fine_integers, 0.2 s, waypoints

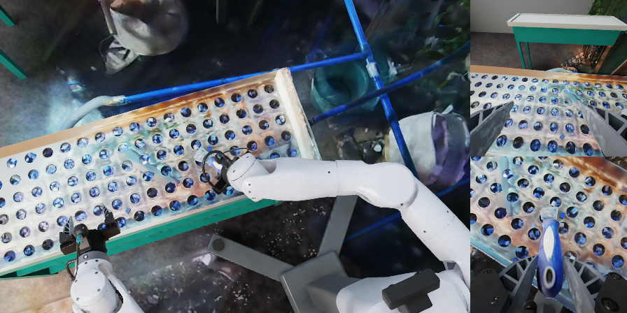R 492 219 137, 33 13 -93, 40 -92 1, 30. L 501 589 265, 82 -1 -57, -1 -100 0, 83. Camera 251 293 1465, 20 -8 -98, -39 -92 0
49188,21946,13665,-29625,-6174,-5532,2961,50130,58888,26494,27772,-202,14564,8260

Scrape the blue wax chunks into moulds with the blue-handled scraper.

49457,19390,13578,-29708,-6091,-5538,0,50098,58869,26503,27720,-429,14541,8260
